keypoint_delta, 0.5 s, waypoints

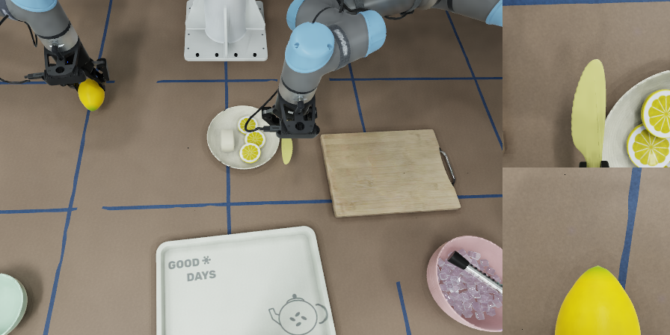R -409 748 569, 0 100 0, -98 0 -19, 59. L 120 709 433, 0 100 7, -100 0 -3, 15. Camera 801, 4 91 41, 100 -5 0

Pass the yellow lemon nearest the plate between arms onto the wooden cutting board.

R499450500461500493539501508 L404539517514500501485500500
